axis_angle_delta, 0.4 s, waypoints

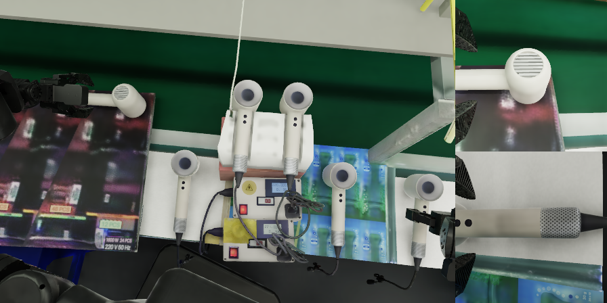R 542 -447 65, 32 10 -94, -34 94 -1, 68. L 414 557 167, 45 -12 -88, -86 -33 -40, 61. Camera 173 5 1148, 26 12 -96, 43 -90 0

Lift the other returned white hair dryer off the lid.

right position: -2.3 -1.3 7.1; rotation: -0.44 -0.90 0.02 0.6; gripper: 6.8
left position: 0.0 0.0 0.0; gripper: 6.1
